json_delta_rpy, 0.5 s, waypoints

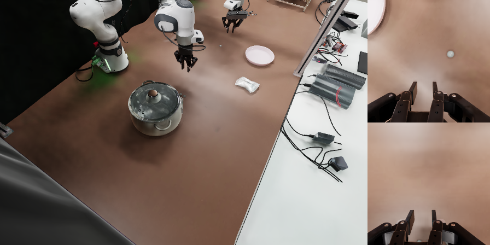R 422 -394 83, 3 0 -100, 100 -3 3, 35. L 485 79 80, -1 2 -100, -84 -54 0, 32. Camera 857 -1143 855, -28 47 -84, 85 52 0

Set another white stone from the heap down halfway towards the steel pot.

{"right": {"position": {"x": 21.7, "y": 214.6, "z": 3.9}, "rotation": {"roll": -0.3, "pitch": 1.8, "yaw": -0.4}, "grip": 0.38}, "left": {"position": {"x": -15.4, "y": 196.1, "z": 5.4}, "rotation": {"roll": -0.9, "pitch": -0.6, "yaw": -17.5}, "grip": 0.35}}
